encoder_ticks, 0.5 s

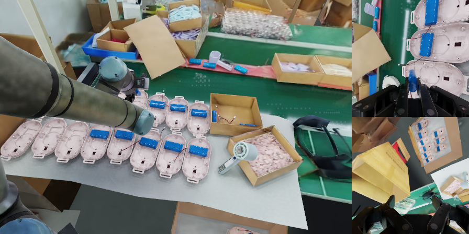R joints 45 -128 110 -95 -71 -41, 370 -362 428, 48 -2 -87, 0 100 -2, 87. L joints 101 -69 122 -175 -74 -113, 552 627 91, 44 37 -82, -63 -52 -58, 19. Camera 147 1 749, 48 45 -75, 69 -73 1
2559,592,3302,967,1243,1580,87,3202,1258,3439,55,1206,763,19

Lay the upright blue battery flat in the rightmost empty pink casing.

2559,592,3302,967,1243,1580,88,3203,1292,3448,14,1205,764,0
